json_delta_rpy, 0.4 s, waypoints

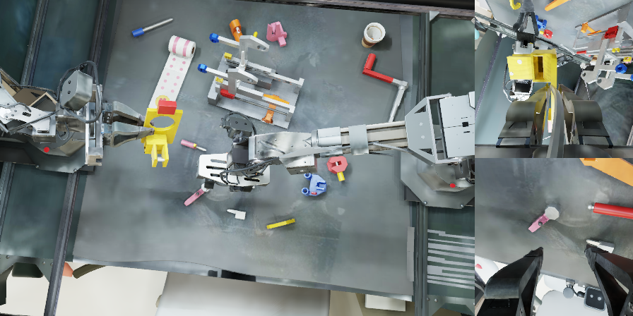R -109 65 86, -19 32 -93, 0 -95 -32, 46. L -29 201 253, 14 -92 -36, 92 26 -31, 7. Camera -196 22 919, 19 1 -98, 9 -100 1

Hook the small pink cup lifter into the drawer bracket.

{"right": {"position": {"x": 3.7, "y": 8.8, "z": -18.8}, "rotation": {"roll": -4.3, "pitch": 10.4, "yaw": -16.7}, "grip": 0.78}, "left": {"position": {"x": -2.2, "y": -1.7, "z": -5.1}, "rotation": {"roll": 1.2, "pitch": -0.6, "yaw": 0.0}, "grip": 0.00}}
